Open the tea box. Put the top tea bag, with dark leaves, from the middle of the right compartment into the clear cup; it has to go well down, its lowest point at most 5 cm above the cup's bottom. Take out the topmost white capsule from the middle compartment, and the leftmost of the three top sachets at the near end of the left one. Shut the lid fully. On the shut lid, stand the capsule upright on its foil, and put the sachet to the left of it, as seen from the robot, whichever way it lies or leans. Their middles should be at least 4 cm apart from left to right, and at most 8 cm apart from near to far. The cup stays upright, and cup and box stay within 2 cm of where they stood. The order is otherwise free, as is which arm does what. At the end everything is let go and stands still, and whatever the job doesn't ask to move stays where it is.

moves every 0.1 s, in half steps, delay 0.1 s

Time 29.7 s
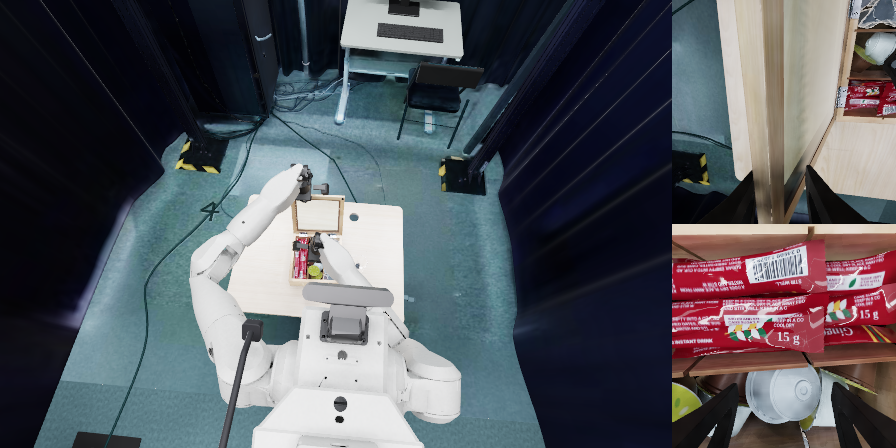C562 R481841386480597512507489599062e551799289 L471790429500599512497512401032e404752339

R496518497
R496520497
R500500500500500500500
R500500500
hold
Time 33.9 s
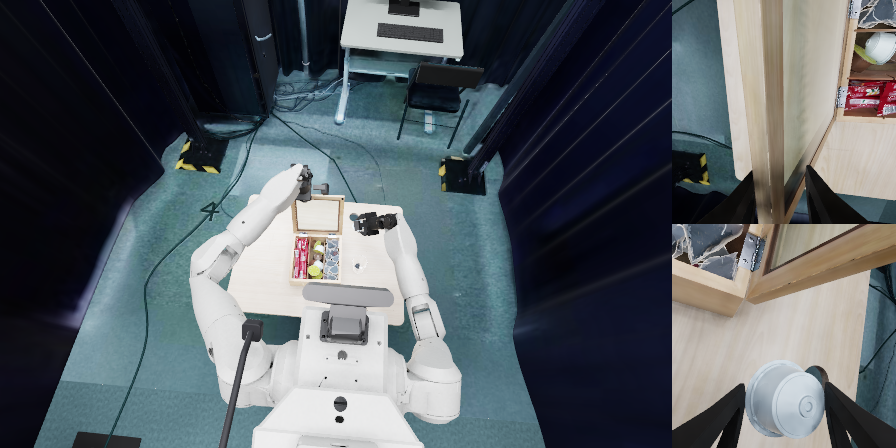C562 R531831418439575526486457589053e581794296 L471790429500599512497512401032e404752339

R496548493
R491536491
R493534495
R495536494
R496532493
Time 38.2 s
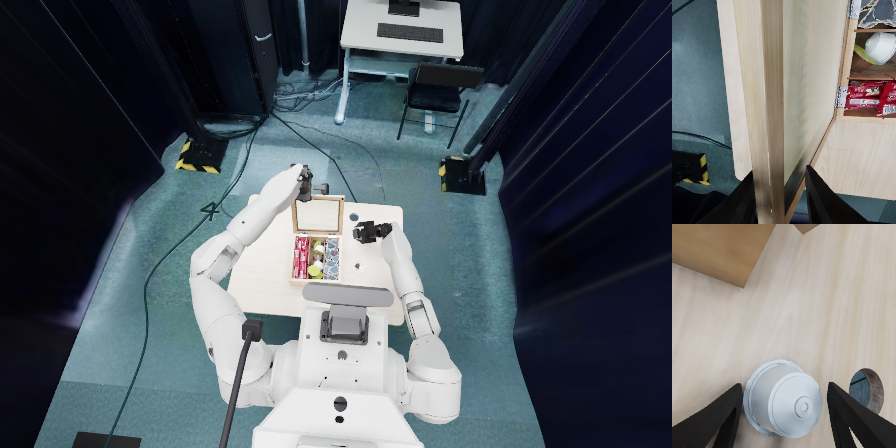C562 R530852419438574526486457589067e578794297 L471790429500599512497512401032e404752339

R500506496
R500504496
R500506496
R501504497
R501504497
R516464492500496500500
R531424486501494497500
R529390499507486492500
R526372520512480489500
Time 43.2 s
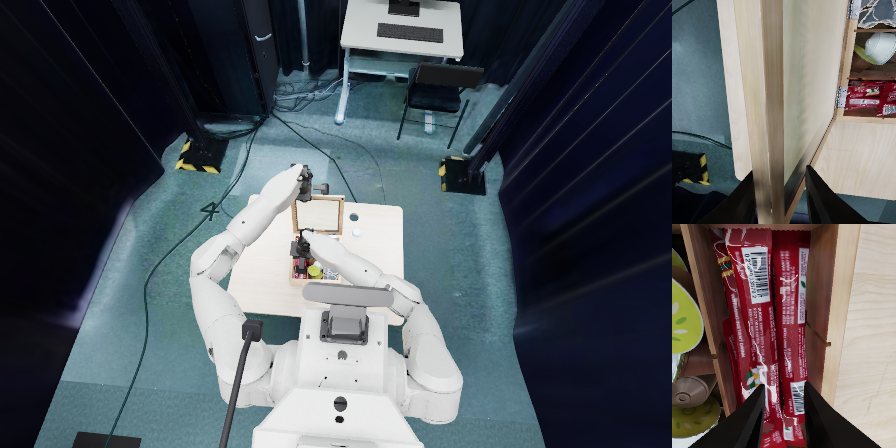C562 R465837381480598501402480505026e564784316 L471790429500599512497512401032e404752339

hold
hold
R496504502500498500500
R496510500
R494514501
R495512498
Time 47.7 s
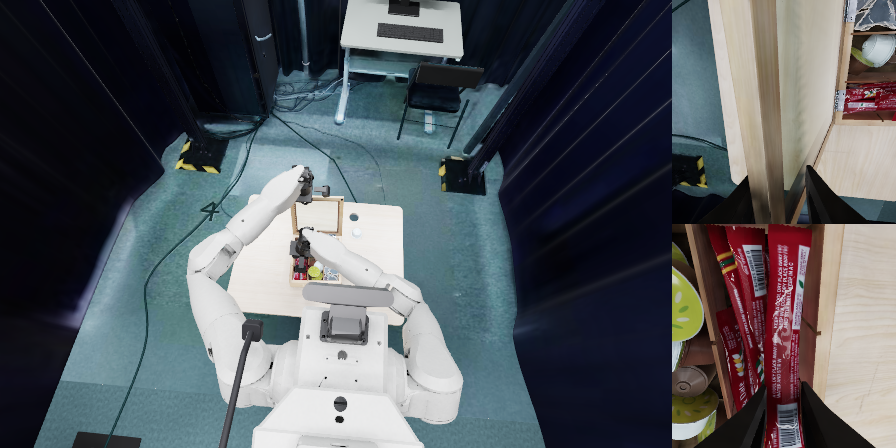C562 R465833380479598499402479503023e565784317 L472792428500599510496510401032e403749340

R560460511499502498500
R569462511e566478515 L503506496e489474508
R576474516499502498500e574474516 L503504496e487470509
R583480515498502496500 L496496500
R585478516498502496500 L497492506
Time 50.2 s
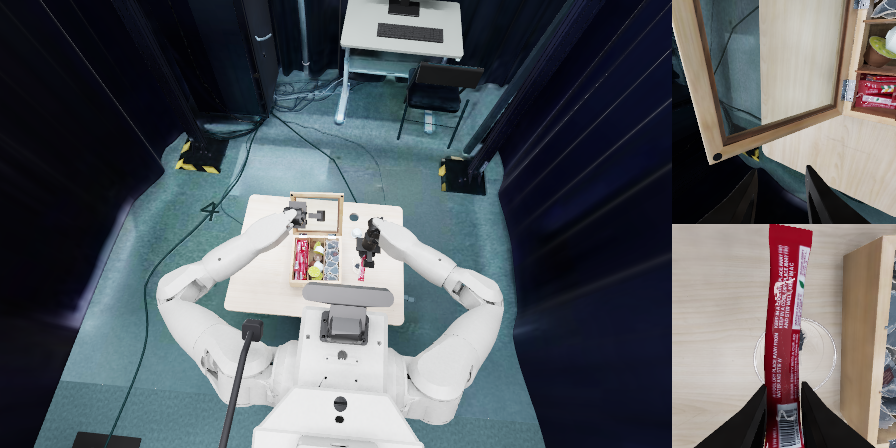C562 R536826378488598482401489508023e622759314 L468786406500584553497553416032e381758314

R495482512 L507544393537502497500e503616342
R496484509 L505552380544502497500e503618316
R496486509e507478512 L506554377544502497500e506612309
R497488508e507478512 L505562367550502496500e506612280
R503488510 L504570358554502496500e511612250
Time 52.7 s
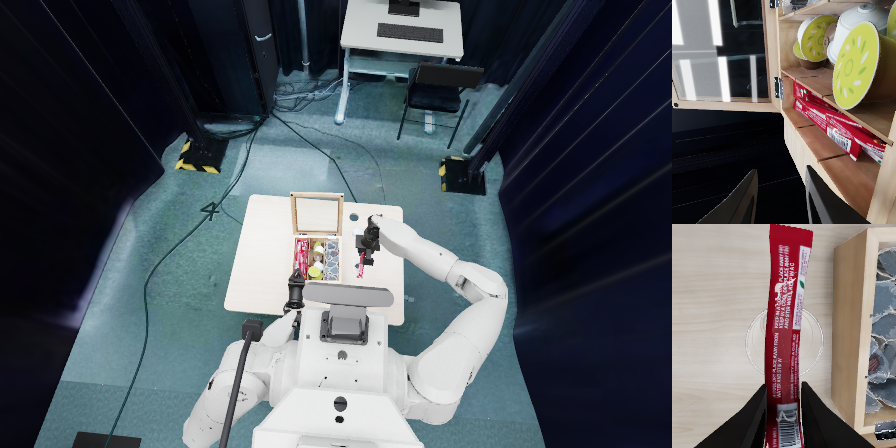C562 R535823379487598483401488508023e623752318 L466829362501526597497596474032e409790218

L519526485
R471502504 L521512480502502495500
R439502509 L519504472500502496500
R421500510 L518504470499502494500
R412498508 L518502470499502494500
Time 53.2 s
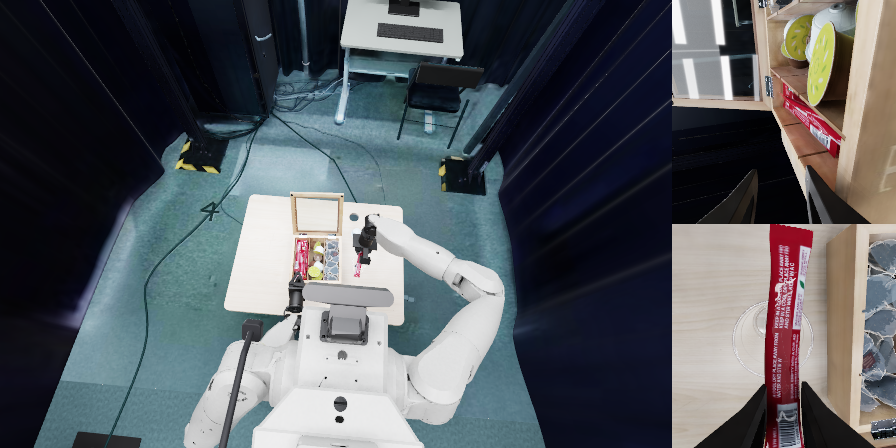C562 R530824380487598483401488509023e620753320 L465832359501525597497597475032e411790216

R416500508 L518498470
R424502510 L519498472
R423500509 L509494470
R421500508 L498490470
R421500510 L492486468
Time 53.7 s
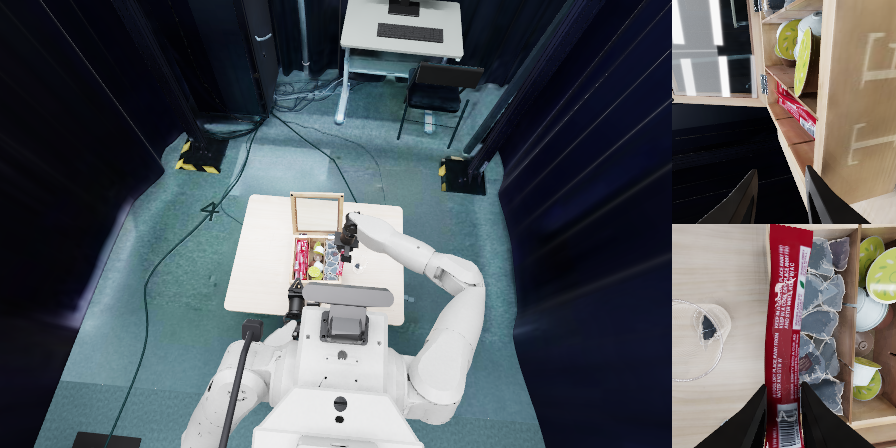C562 R510824383486598483401487508023e604756328 L465831352501526597498597474032e408785210

R421500508 L478480466
R419500509 L465472464
R423500509 L459466465
R422502507 L461470464
R421506505 L464472462500504496500
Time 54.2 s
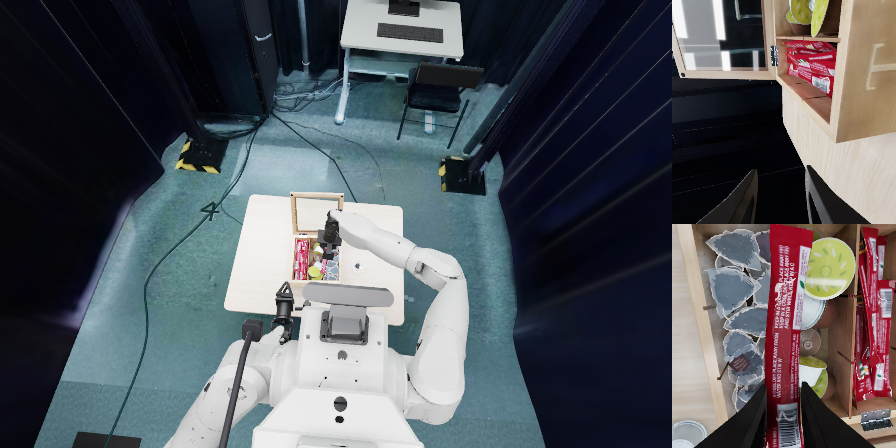C562 R492824385486598483401487508023e590758334 L452824346500525597497597475032e400776204

R428508504 L470474464
R451506501 L486484473e452460498
R462508502 L508496485499502494500e464480512
R465512502 L515502494
R470516502 L513498500
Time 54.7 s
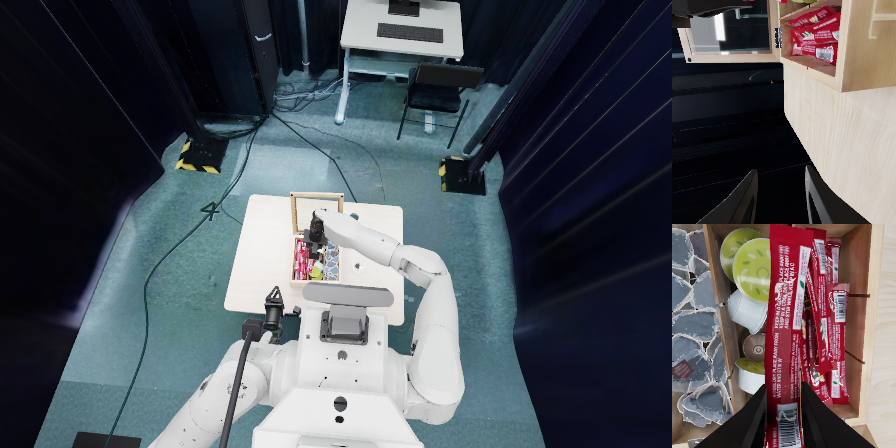C562 R481826386486598483401488508023e579759337 L446821341502526596496596474032e391768202

R467512497 L513498500
R470508495 L513498500e484500517
R475508495 L513498500e481498519
R481510499 L512498501
R483510498 L504498503
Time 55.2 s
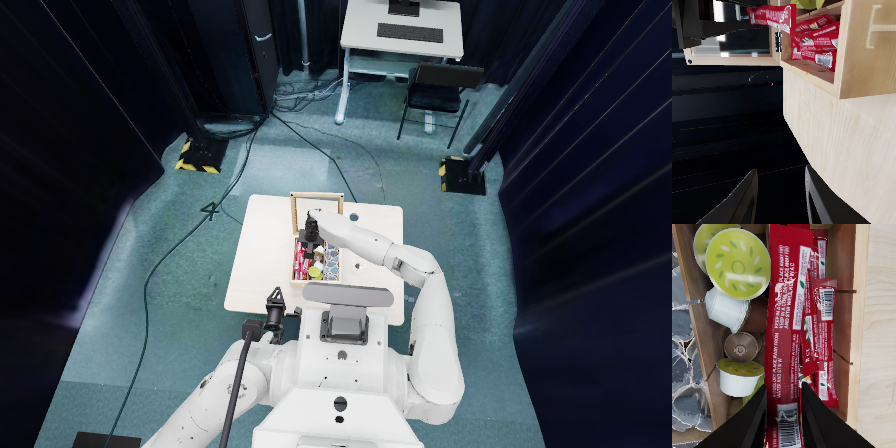C562 R476827386486598483401487508023e574760337 L447821341502526597498597474032e389768203

R480510497
R482508496
R488506495 Le486496512
R494504497 Le485496510
R496504497
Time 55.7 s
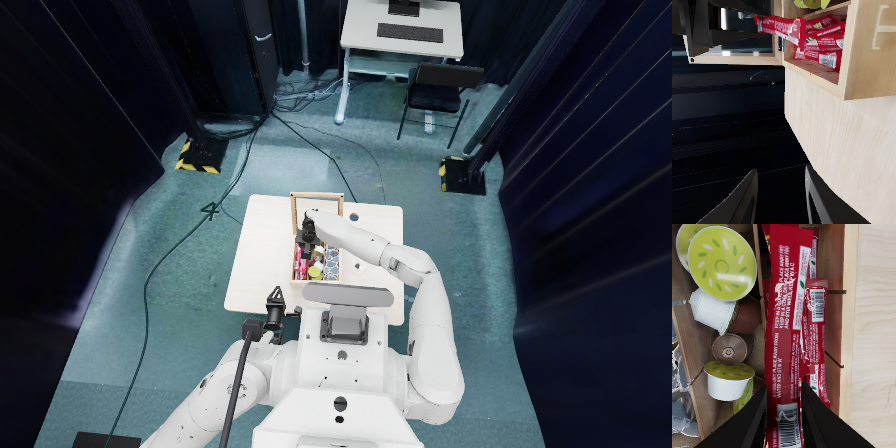C562 R473828386486598483401487508023e571760338 L448821341503526597499597474032e388768204

R496504497
R496504497
R496504497
R496502497
hold
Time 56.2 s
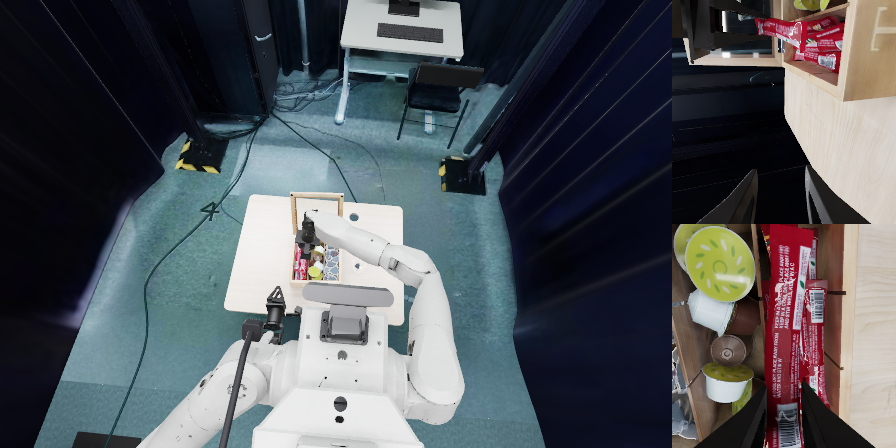C562 R473828386486598483401488508023e572760337 L447821341502525597499597475032e387767205

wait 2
R529498496
R560496493
R579496492
R592500499 L503478519489500501518
R586496496 L508456537480500501518e462500549
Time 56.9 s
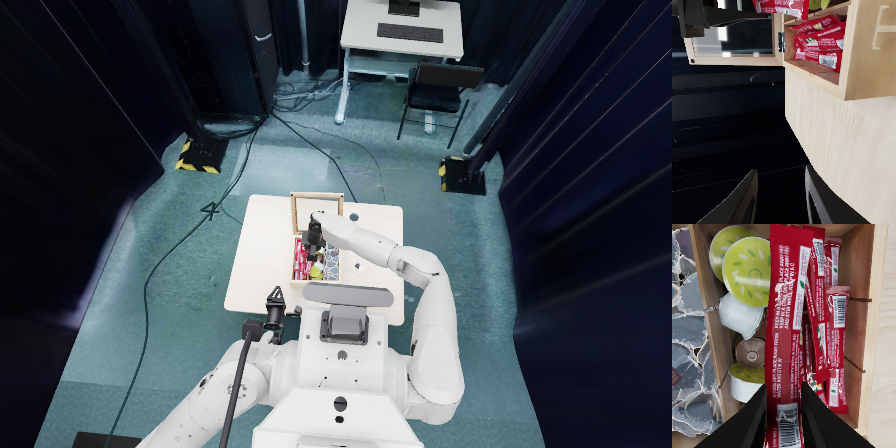C562 R484828385487598483401488507023e581760336 L447822341501530595499595470038e386767207

R579492490 L513430554480502501511
R552494495 L509444543492504502500
R554496496 L507452539489502501500e490514537
R563494494 L507456539480500501500e499522541
R572490491 L513444547477500499500
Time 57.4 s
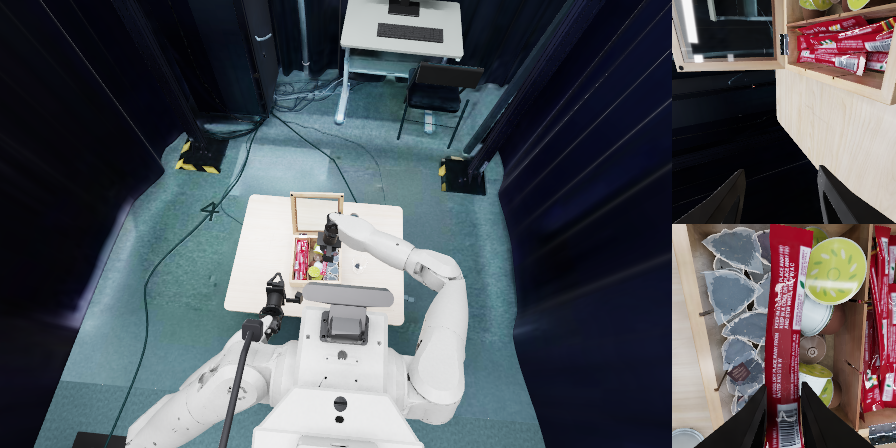C562 R497827382487598483401488507023e594759332 L449812350502548588497588452049e380769219

R561494500 L511438546
R561496500e546500476 L507444544492502502500e510532545
R563494494e550500471 L509456538480500501500e519540553
R570492488 L516444548478500498500
R560498493 L513440545492500497500
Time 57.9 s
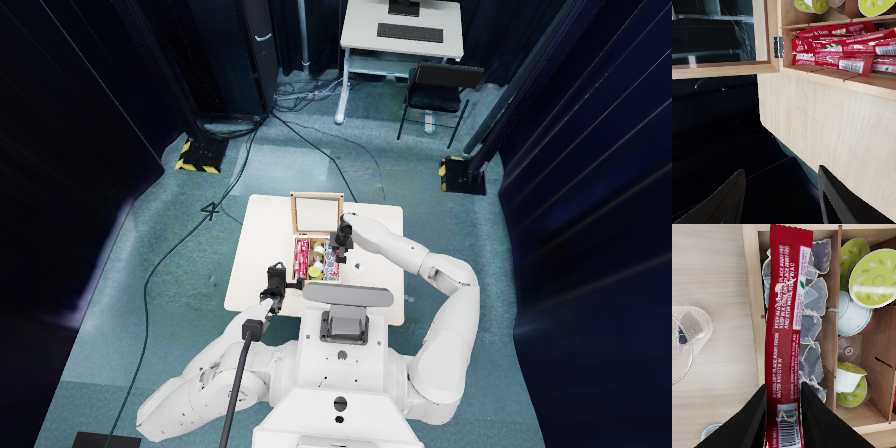C562 R511825381486597483401487506023e606758327 L451800360502560580498580441049e381776233

R562498497 L506444546487500500500e522538572
R567494494 L507446548480500501500e533546589
R574490491 L516438557479500500500
R557494497 L512448548488500499500e531536585
R560494498 L512450553485500501500e536534603
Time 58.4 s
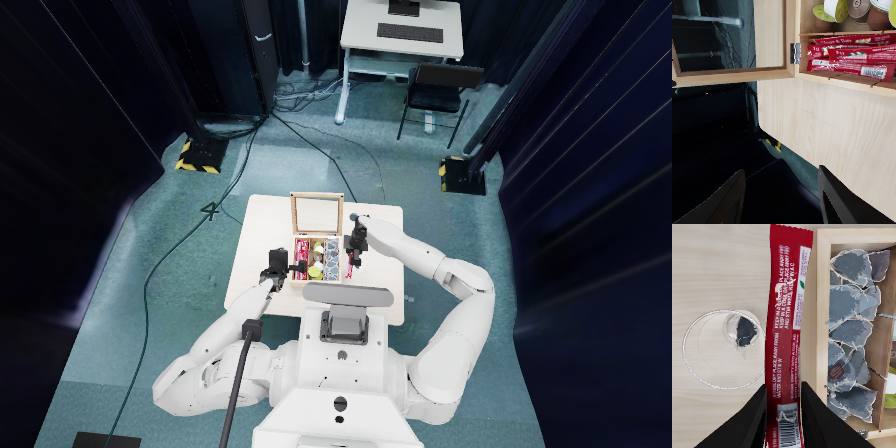C562 R527825379487598483401488508023e617755321 L453789368502570571497571430049e385783251

R564492493 L516450564482500500500
R572490491 L518450569478500500500e536516642
R557496497 L519454580473500501500e538506658
R528498501 L524452593470500500500e542496675
R503498501 L527454599469500501500e541484682
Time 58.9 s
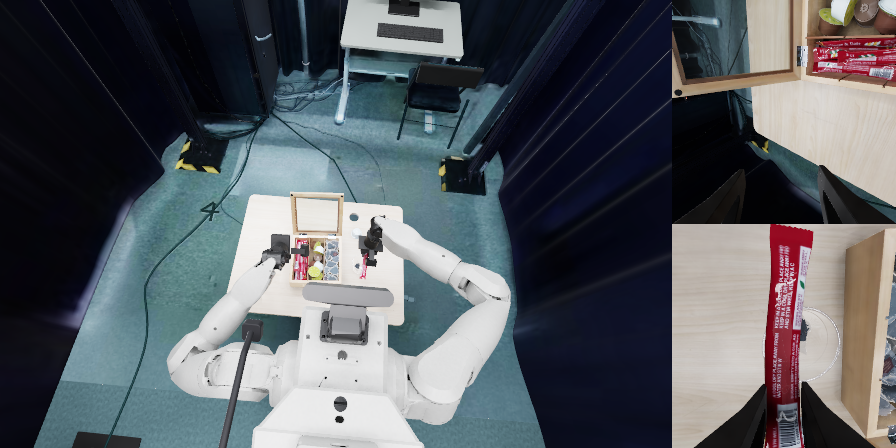C562 R538824378487598483401489508023e625752316 L455783378501578562497562422049e389786270

R493496499 L532458608466500500500e543470690
R497496499 L535462617464500501500e544458696
L537464627460500501500e526428705
Re505486506 L532466608467500502500e511424675
Re505484506 L533470614465500502500e504406681
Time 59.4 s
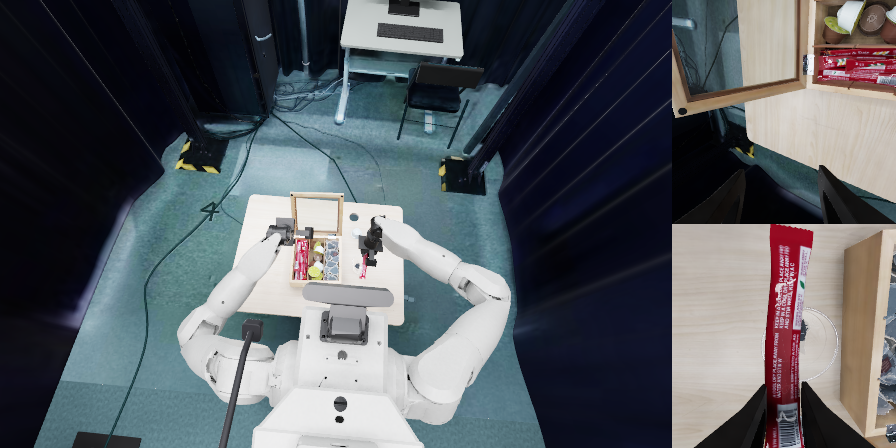C562 R537824378486598483401487508023e625752316 L459781391502587549497549413049e393783293

R504498503 L532470626463498503500e502386684
R502494508 L530472635461498503500e504370688
L522474619466496504500e498376664
L522474628463496503500e509368667
L522474637462496504500e520360668
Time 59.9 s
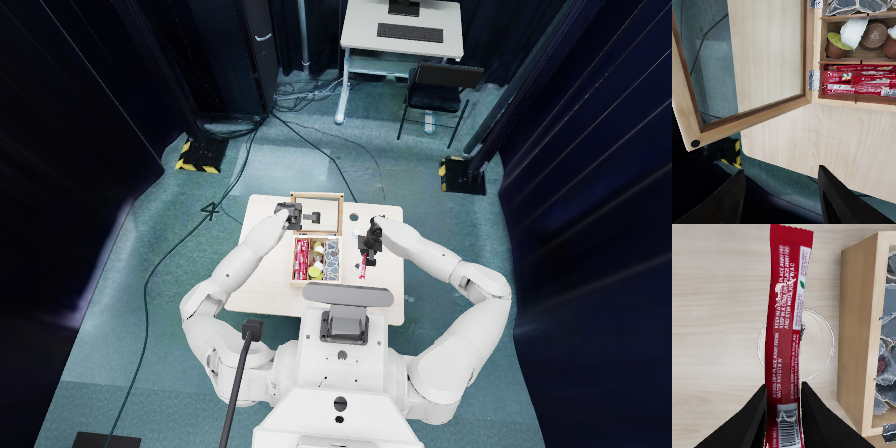C562 R537824378486598483401487508023e625751317 L465781402502593536495537407049e395773312

L522474642462496504500e531360667
L516474629466494504500e530368647
Re503486505 L512476627468494503500e535376635
Re504486507 L510478621472494503500e536384621
R502496504 L506480610477496503500e534394604
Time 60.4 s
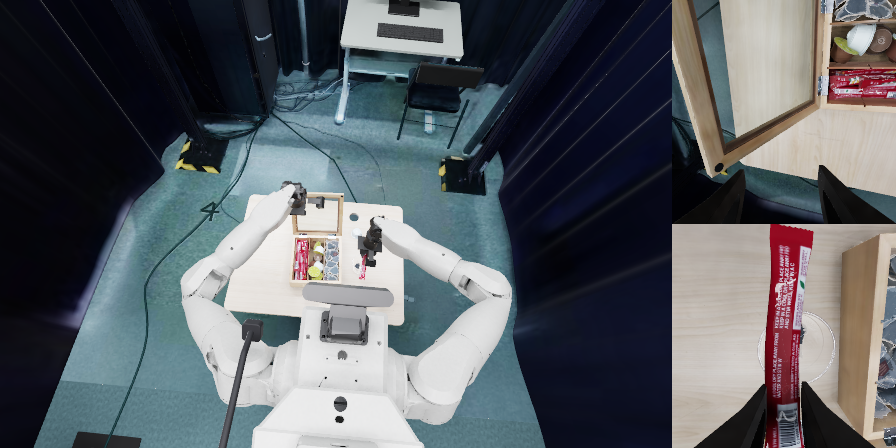C562 R537825377487598482401488507023e625750317 L467781415501597523495523403049e397760328

R500496504 L505482597480496501500e533406589
L504482581487498500500e526420572
R501504497 L502482564491498500500e520434555
L500484547e513450538
L502486530498500501500
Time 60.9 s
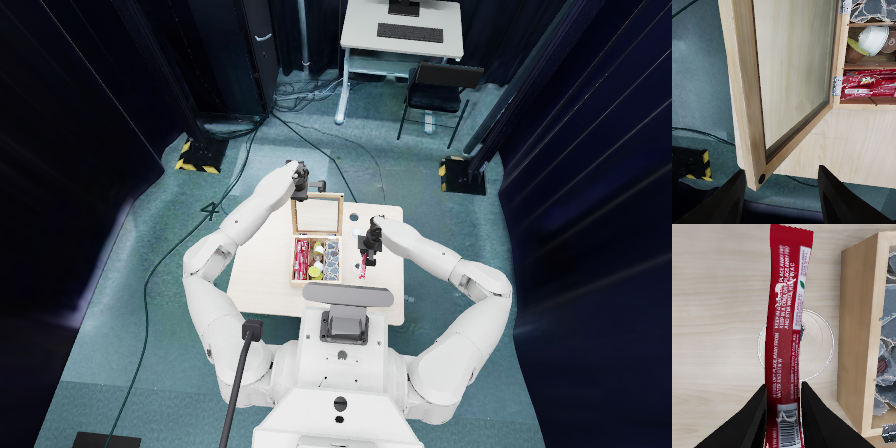C562 R537824378487598483401488507023e625749318 L468781429500599512497512401049e400748339

L505494518
Re503486505 L513504511
Re504486507 L512508505e500472513
R501496502 L509506500e494472510
R499496503 L499492503
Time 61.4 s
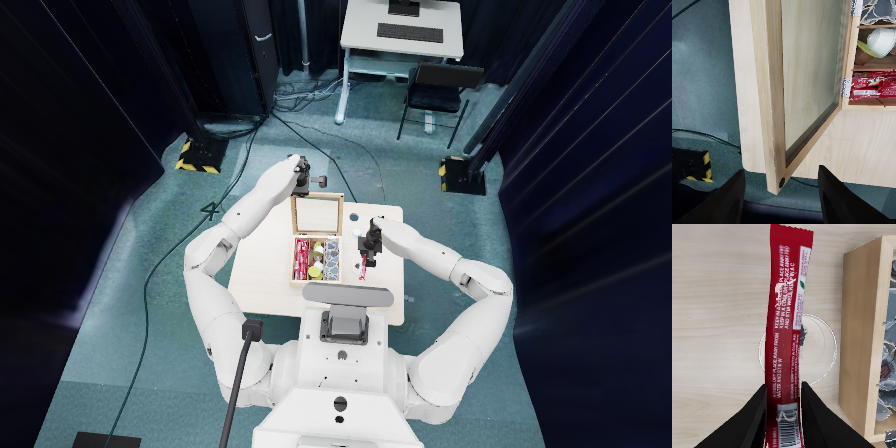C562 R537824378487598483401488507023e626748319 L471783431500600510495510401049e402743343

L491482509
L495494503
hold
L502504499
hold
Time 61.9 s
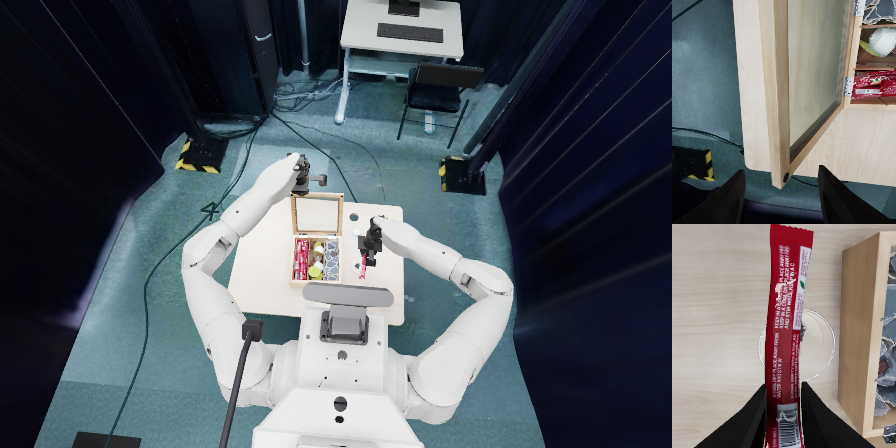C562 R537824378487598483401488507023e626747319 L469780432500599512496512401049e401742343

hold
L500522500
L499544503
L499560503
L500568500e503510496
L504560500e503504501
L501548502
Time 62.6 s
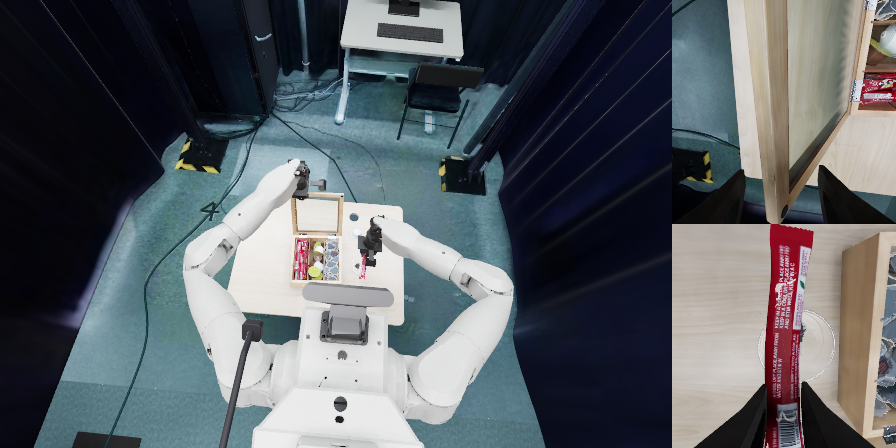C562 R537824378487598483401488507023e626747319 L469792432499599511496511401049e401744342

L496514502500498500495
L499502489499500498495
L501498481499500498492
L502500478500500500492
L494500476500500500492e476486492
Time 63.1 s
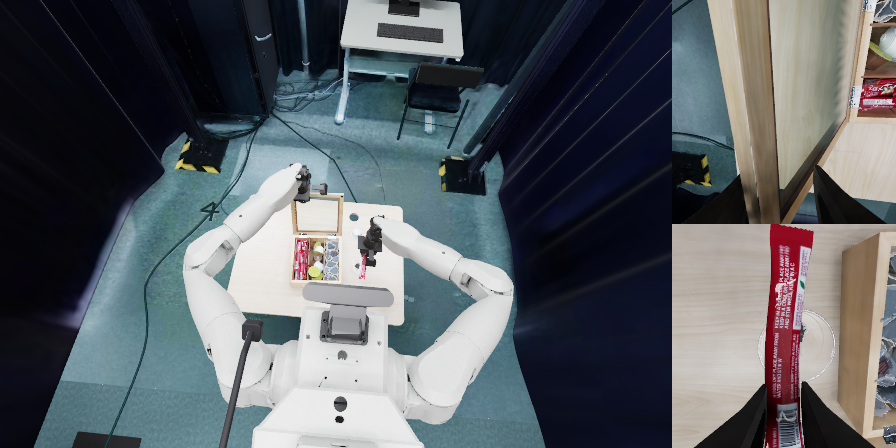C562 R537824378487598483401488507023e626747319 L469794432500599512496512401040e401745341

L494500471500500500494e471486488
L493494461504500500500
L494488458511500499500
L494490446518500500500
L491496439522500500500
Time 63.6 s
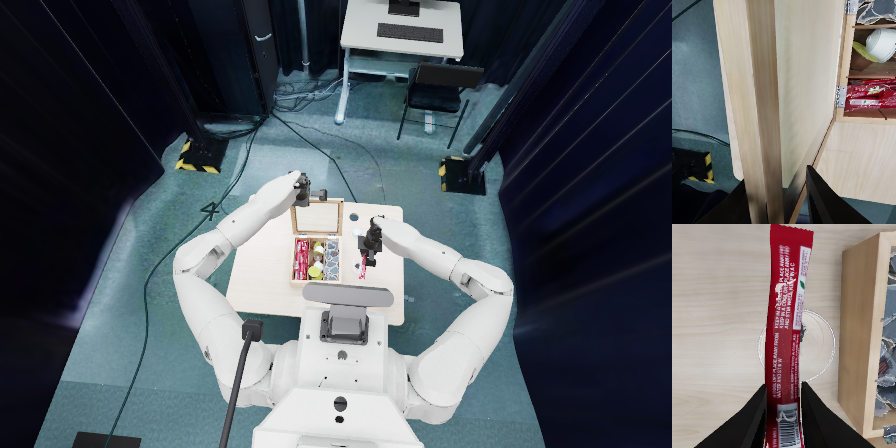C562 R537824378487598483401488507023e626747319 L469791423500598520497520402033e392744335

L491500430527500499500
L491506426530500500500
L491510428530500500500
L492512434525500500500e464546426
L494512445520500499500e482564428
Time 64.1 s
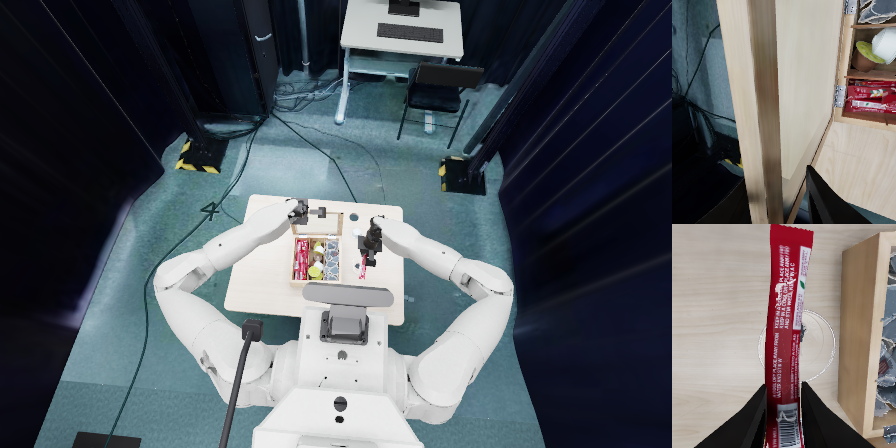C562 R537824378487598483401488507023e626747319 L469790408501589545496545411033e381749322

L495512453518500500500e496576428
L499518451517500498500e500574428
L504520451515500499500e502568431
L505520454511502499500e504560439
L506520461508502498500e504550448
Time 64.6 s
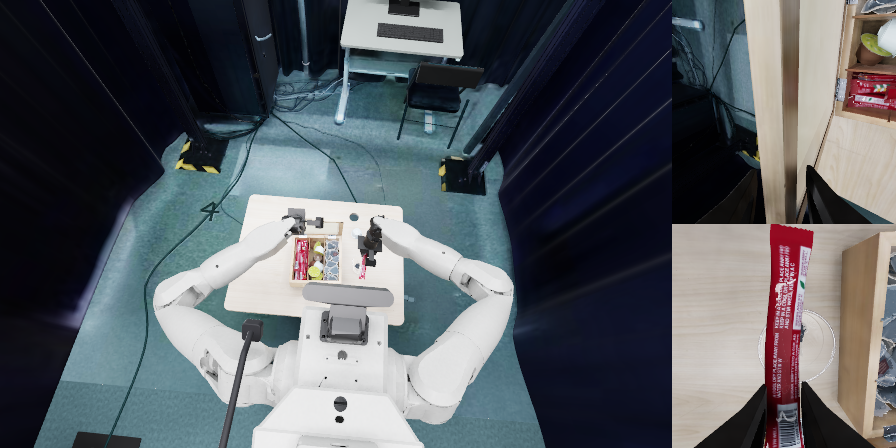C562 R537824378487598483401488507023e626747319 L466790403500583556498556417033e379759310

L506518465506502499500
L506516472504502500500
L503508480506500499500e509534466
L500500491506500499500e516540467
L503506492
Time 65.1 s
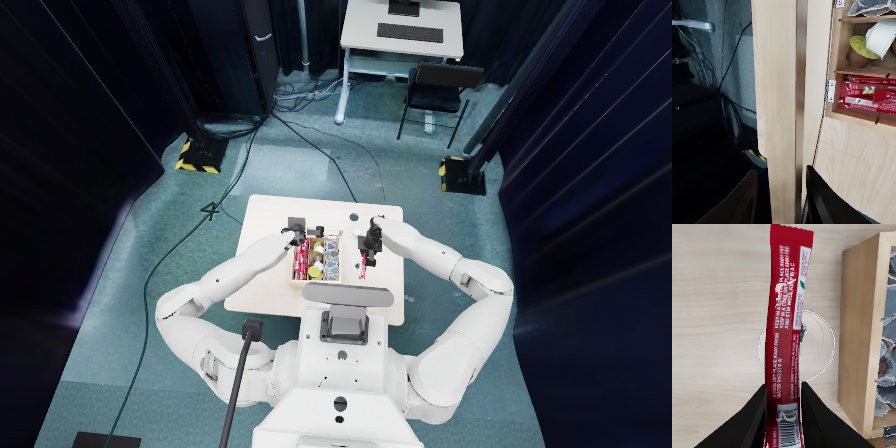C562 R537824378487598483401488507023e626747319 L466791398500579561498561421033e379765303

L513516486
L509508491
hold
hold
hold
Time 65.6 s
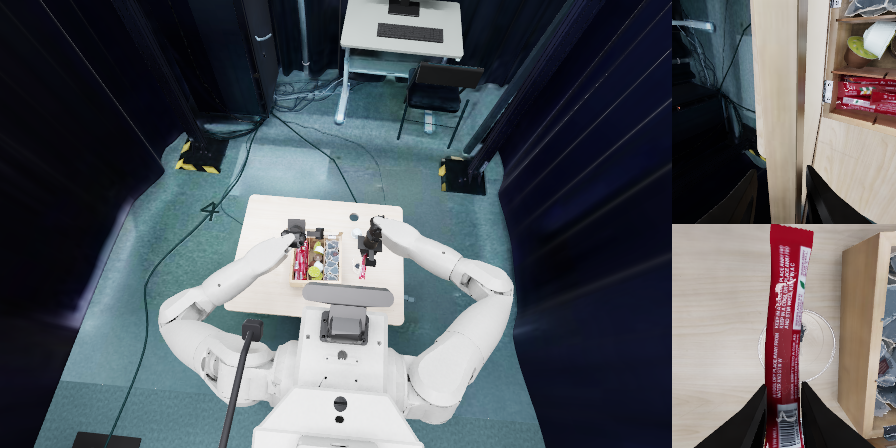C562 R537824378487598483401488507023e626747319 L467793396501580560497560420033e381769299

hold
hold
L501508472513500500500
L500516444527500499500
L500528430524500499500e496546394
L495548417522500500500e502554370
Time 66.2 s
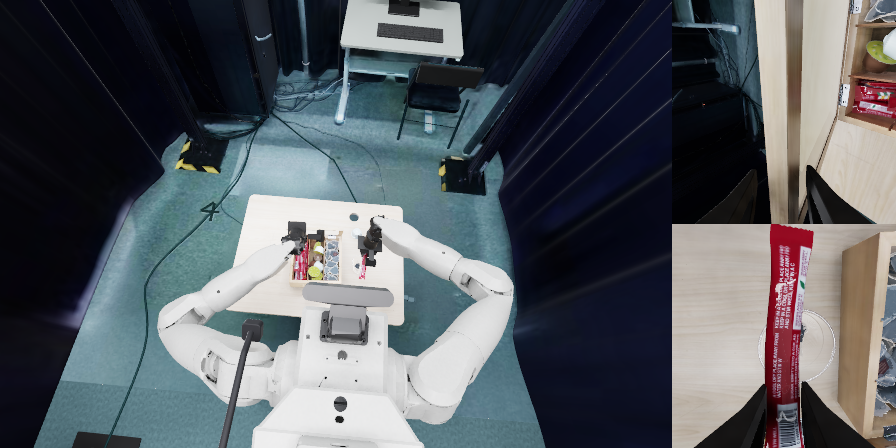C562 R537824378487598483401488507023e626747319 L469791391503572570497570428033e380772292

L494546415531498499500e506556348
L497542416533500498500e512554342
L499558403536500499500e522556314
L498572397542500498500e533556288
L497574400542500498500e544552283
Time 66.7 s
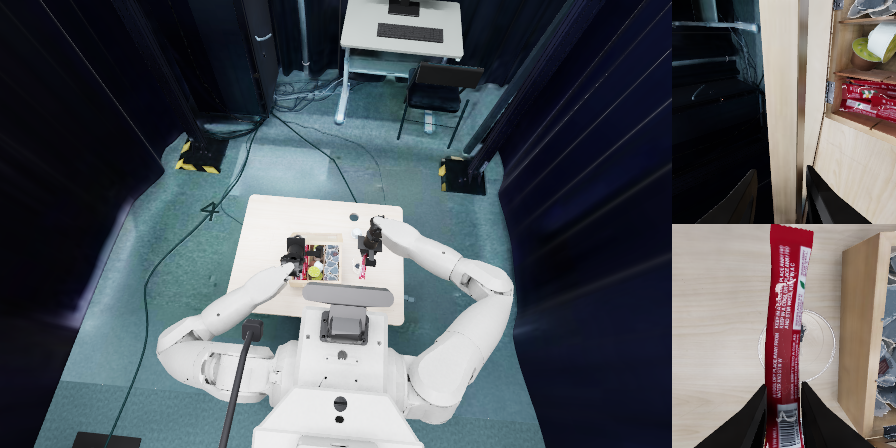C562 R537824378487598483401488507023e626747319 L467797383502560580498580440033e381779274

L497588395545500499500e559550264
Re502490504 L495600392548498497500e574544249
Re502490504 L495612387551498498500e588538242
R502496504 L494600399542498498500e589532266
R500496504 L492616398538498498500e598526273
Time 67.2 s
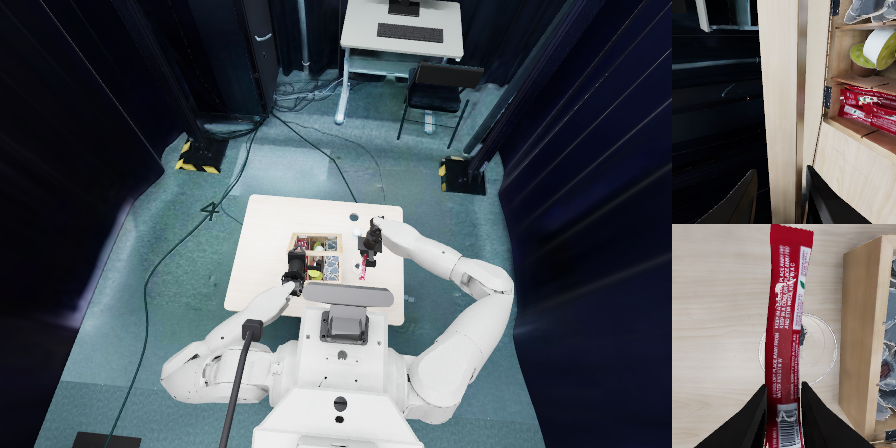C562 R537824378487598483401488507023e626746319 L468804376503544590498590456033e388786252

L491626401536498499500e602520286
L493610413527498499500e593514320
L492618416524498499500e591508342
L494598429518498500500e575504377
L496596441509498500500e564502410
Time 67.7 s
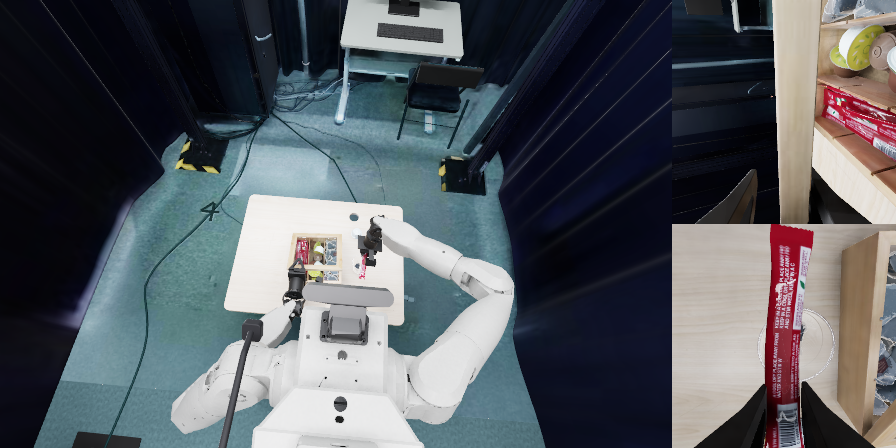C562 R537824378487598483401488507023e626746319 L467818366504525597498597475033e399789229

L499590455
L500558478
L497522490
R470500502 L498510483
R440500507 L498506479
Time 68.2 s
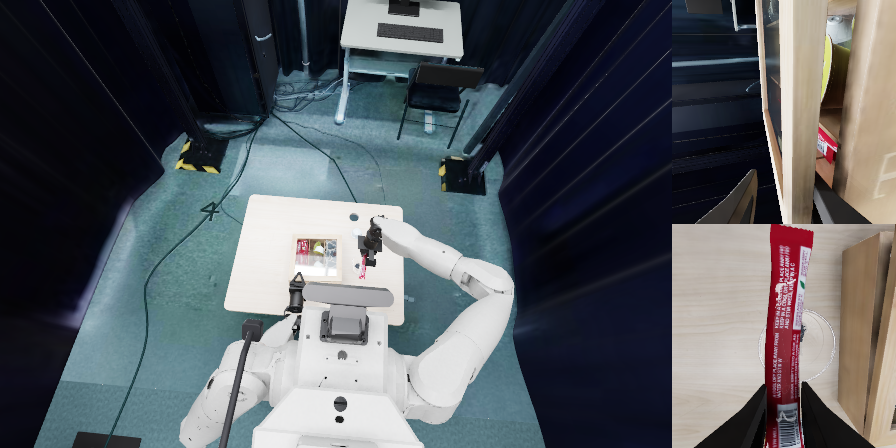C562 R537824378487598483401488508023e624747321 L467832359503526597499597474033e407789218

R421500508 L499506471e507490471
R410498509 L499502471e509490470
R414500509 L500500470
R421502510 L501502472
R421500508 L492496472
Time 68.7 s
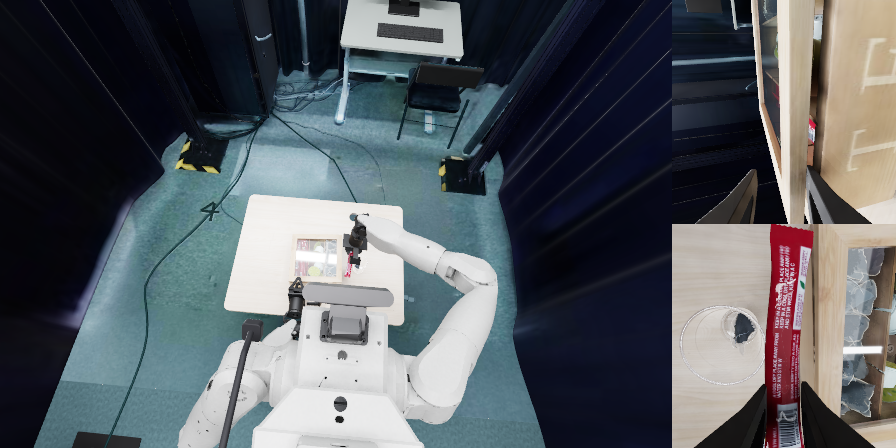C562 R518824381486598483401487508023e613750328 L466833353503526596499597474033e407786213

R418500507 L482492471
R416500508e433526524 L475492470
R416498508e432526520 L460488467
R415500506 L447478464
R420506503 L442472463
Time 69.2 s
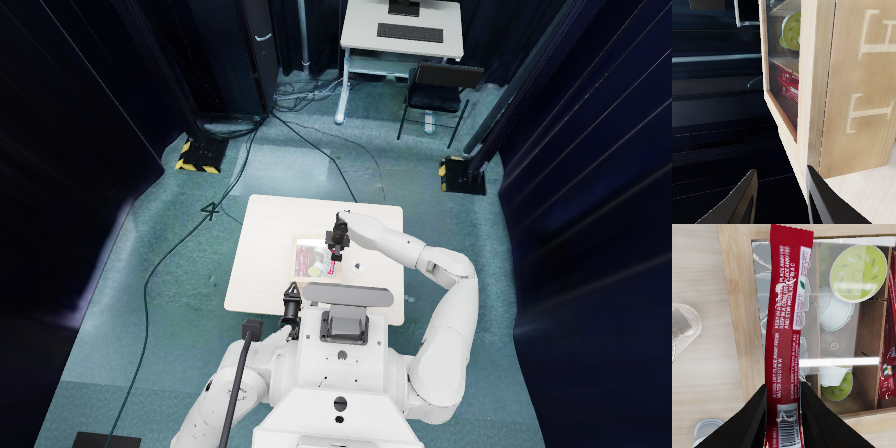C562 R502823383486598483401487508023e600753333 L460829348502525597500597475033e404781207

R419506504 L444474462
R419508504 L446476461
R424508501 L449478463
R447506498 L467490472e448454500
R460510496 L490500485e457474513
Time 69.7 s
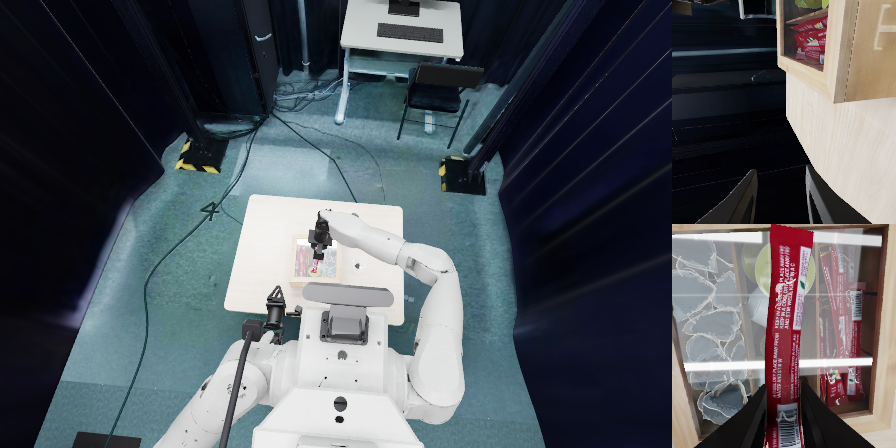C562 R483824384485597483401487508023e584756338 L446821340502525597499597475033e393769201

R463514499 L499506494
R468518499 L498500501
R470514498 L499500503
R470510495 Le483496516
R475506495 Le480496517
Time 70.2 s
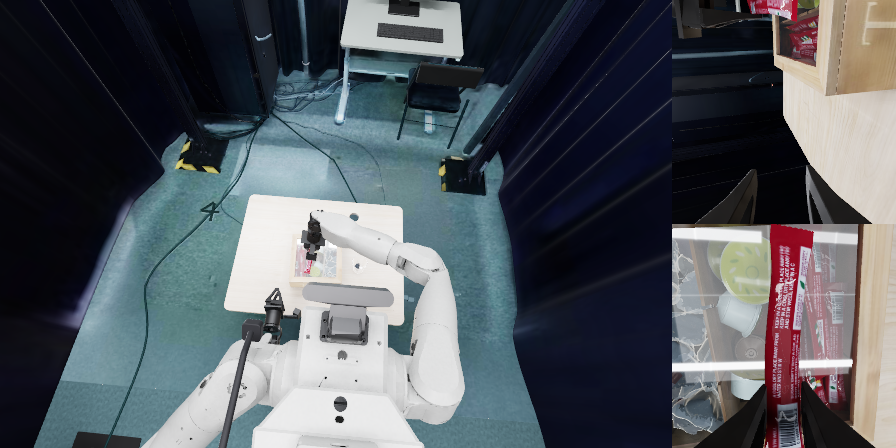C562 R477827385486598483401488508023e577757339 L446821339502526597499597474033e388766202

R480508497
R483508498
R480508497
R480508497
R487506498 Le486496512
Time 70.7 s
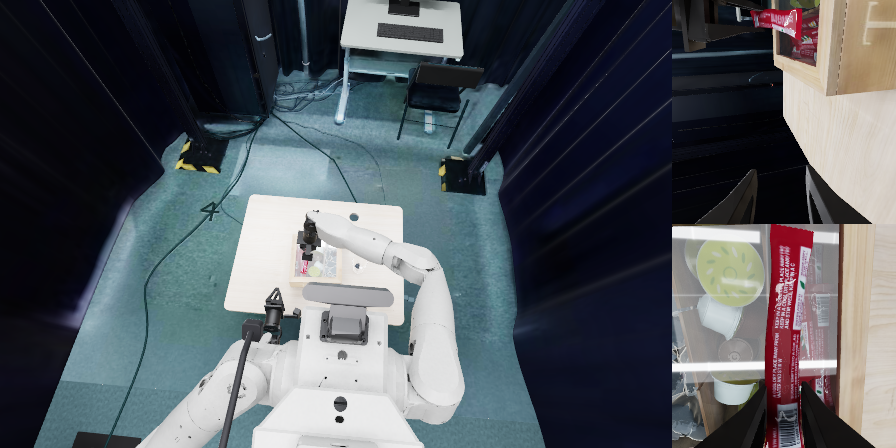C562 R474828385486598483401488508023e574758339 L446821339503526596499597474033e387766204

R492504497e493512495 Le486496512
R496502497e496512493
R495504496
R497502495
R496500497
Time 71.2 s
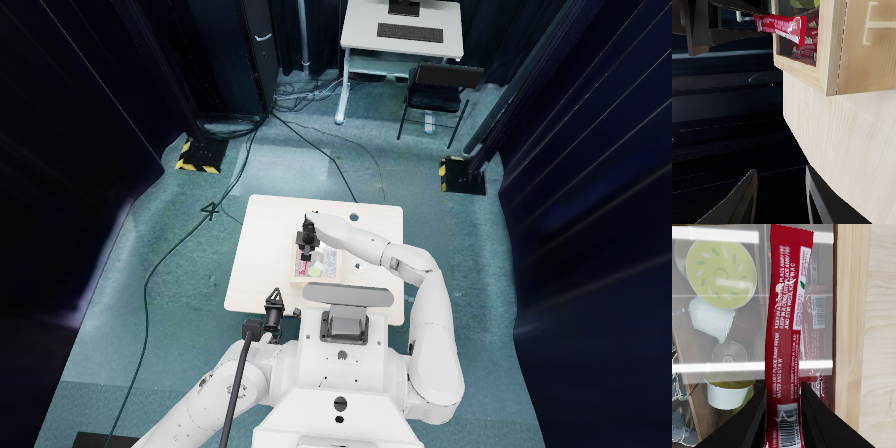C562 R473829385486598483401487508023e572759338 L446821339503526596499597474033e385765205

hold
hold
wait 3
R499518503
R498534505
R498538501
